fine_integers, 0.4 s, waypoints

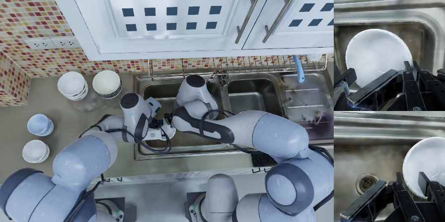R 386 -114 147, -18 20 -96, -1 98 20, 32. L 379 -9 126, -4 -20 -98, 2 98 -20, 8. Camera 58 -53 1210, 35 -2 -93, -6 -100 0
38594,-11387,14654,392,-29488,-3026,3170,37947,-942,12556,-349,-30926,3116,766

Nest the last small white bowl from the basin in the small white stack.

38586,-16696,17981,233,-29420,-3323,3160,37239,3708,11913,-415,-30919,3127,43
